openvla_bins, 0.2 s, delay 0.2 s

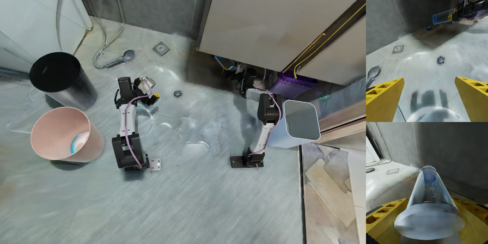R 312 -364 1156, -44 -77 47, 90 -37 23, 74. L -176 -182 958, 52 -43 74, 69 72 -6, 93. Camera 1045, 10 -34 -93

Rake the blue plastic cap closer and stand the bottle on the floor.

128 113 138 128 129 131 136 124 129 125 124 125 122 254
